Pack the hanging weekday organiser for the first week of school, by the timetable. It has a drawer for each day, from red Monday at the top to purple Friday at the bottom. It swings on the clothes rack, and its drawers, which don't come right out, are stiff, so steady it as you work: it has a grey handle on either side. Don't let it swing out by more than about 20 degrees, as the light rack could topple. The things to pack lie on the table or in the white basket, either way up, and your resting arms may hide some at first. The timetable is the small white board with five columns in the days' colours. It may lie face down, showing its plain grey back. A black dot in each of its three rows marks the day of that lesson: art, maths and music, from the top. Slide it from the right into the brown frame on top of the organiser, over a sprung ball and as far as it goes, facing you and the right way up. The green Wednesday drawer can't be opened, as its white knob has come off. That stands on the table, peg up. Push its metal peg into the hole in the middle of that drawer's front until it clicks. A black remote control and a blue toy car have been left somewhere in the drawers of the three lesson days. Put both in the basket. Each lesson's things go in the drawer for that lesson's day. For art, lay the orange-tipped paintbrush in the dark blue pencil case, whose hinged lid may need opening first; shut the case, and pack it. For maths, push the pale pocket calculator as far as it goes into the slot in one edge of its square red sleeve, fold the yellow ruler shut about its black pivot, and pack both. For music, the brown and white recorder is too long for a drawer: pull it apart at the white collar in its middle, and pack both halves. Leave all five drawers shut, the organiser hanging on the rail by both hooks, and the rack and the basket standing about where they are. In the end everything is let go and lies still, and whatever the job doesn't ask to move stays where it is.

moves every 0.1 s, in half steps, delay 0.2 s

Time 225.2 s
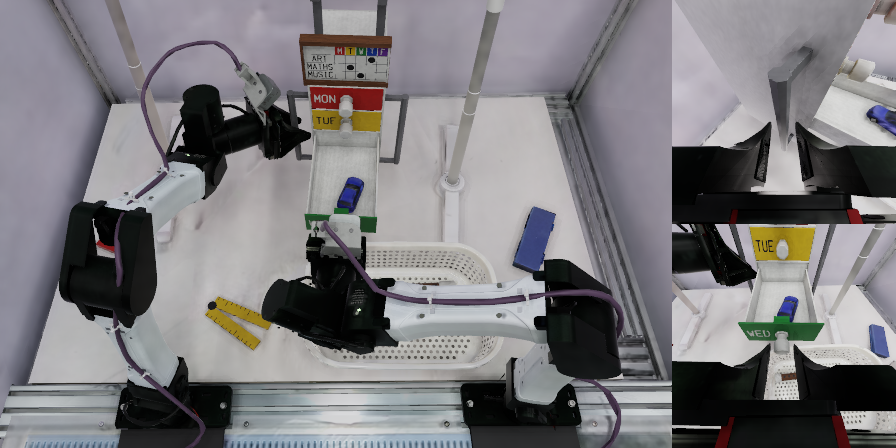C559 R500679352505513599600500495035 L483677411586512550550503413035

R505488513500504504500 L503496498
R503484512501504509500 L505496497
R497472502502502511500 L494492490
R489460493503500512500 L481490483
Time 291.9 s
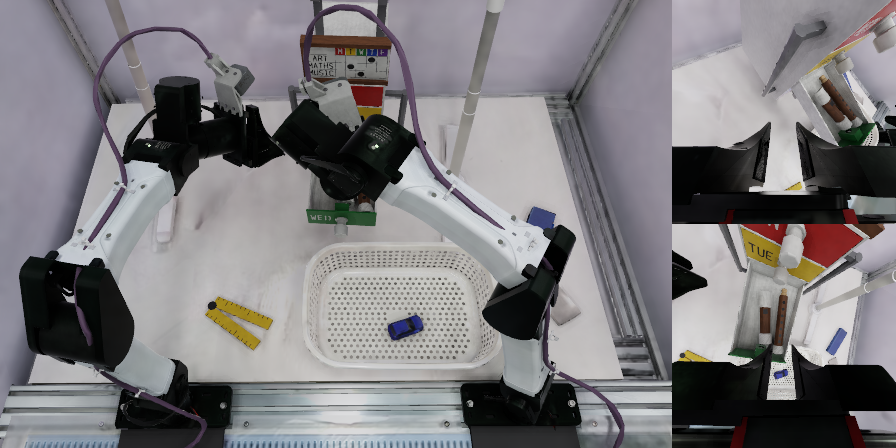C559 R506662372505565576595474517028 L470674397567543560573470439037

R518478475528512509500 L505446536546524508500
R510472482532512516500 L507446535545524509500
R504470486534510519500 L507446535544524507500
R500474488534510519500 L506448534541522506500
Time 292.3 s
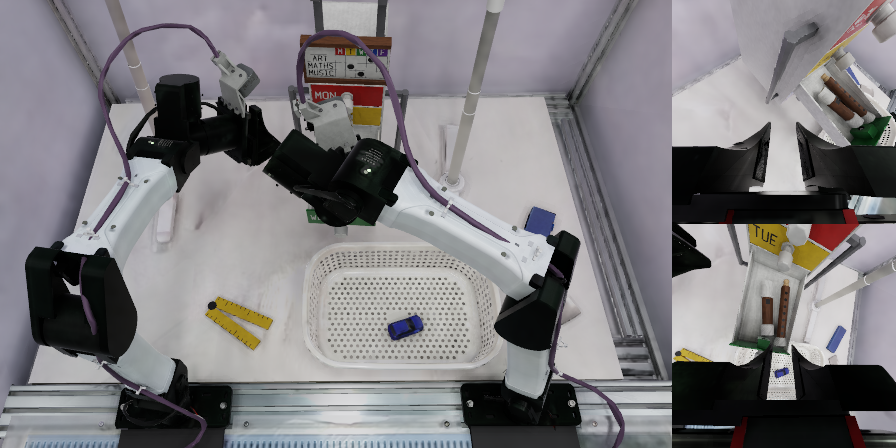C559 R506664367506561579595472514028 L470674400571539558568481429037

R501474490533510520509 L507450531540520504500
R501474490533510520509 L506450529538520505500
R503474489533510520507 L511450526535518505500
R505474488533510520500 L514452527533516504500
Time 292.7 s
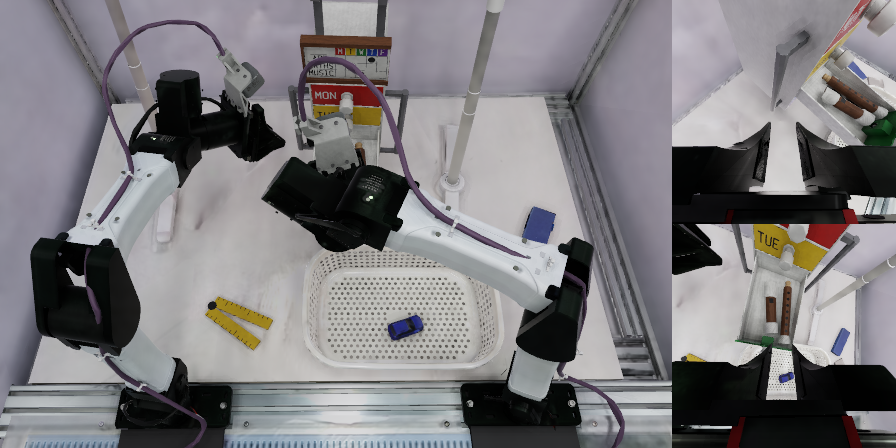C559 R504665363504553585596475511032 L471674403575535556562491422037

R505474488532510518500 L518456527529514502500
R505476488532510518500 L522460526523512500500
R506478490530510519500 L524460525521510499500
R507482489530510519500 L523460524520508498500
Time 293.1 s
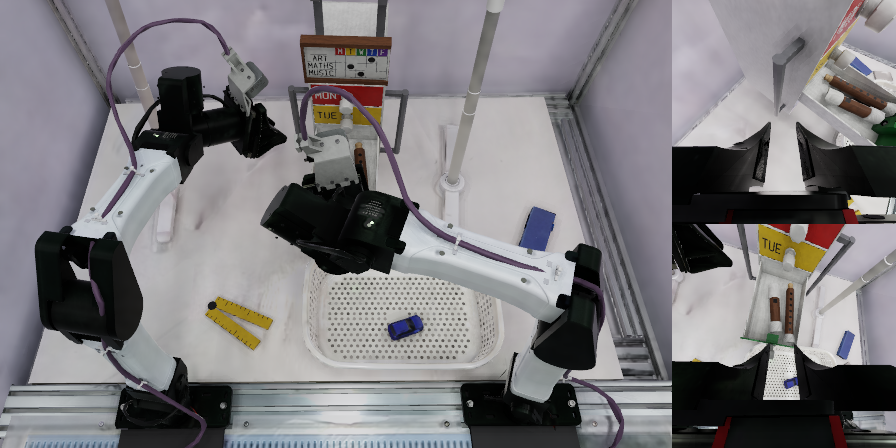C559 R503665361502546589597478509036 L472673405577533555559499419037

R507480489530510519500 L523458519520508498500
R507480489530512519500 L521458516520508498500
R507480489528512520500 L518458515518506499500
R508482490526512520500 L515458514518506499500
